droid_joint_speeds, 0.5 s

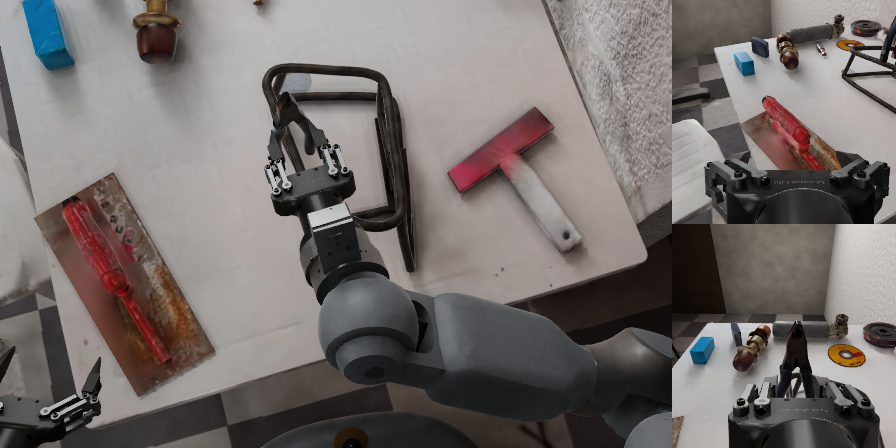R joints -43 73 -30 122 62 -36 78, 493 20 230, 88 13 -46, 14 -99 1, 41. L joints 130 -71 -73 -136 -27 31 31, 292 334 158, 76 -23 -60, -29 -96 1, 102. Camera 145 25 1151, 24 -4 -97, -16 -99 0

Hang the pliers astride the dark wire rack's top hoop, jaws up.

[-0.06, -0.04, -0.14, -0.10, -0.25, 0.23, -0.07, 1.00, 0.00, 0.00, 0.00, 0.00, 0.00, 0.00, 0.00, 0.00]
